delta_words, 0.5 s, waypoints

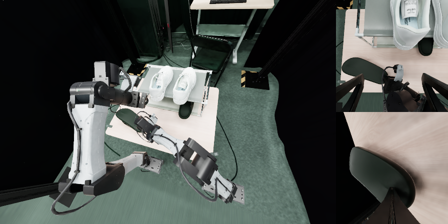R -267 660 231, -59 70 40, 58 71 -40, 0. L -204 401 282, 13 87 48, 97 0 -25, 98. Camera 717, -11 89 45, 99 13 0

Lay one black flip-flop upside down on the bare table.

R right 2 up 2 near 4 tipnear 1 ccw 1 tipright 1 L right 0 open 1
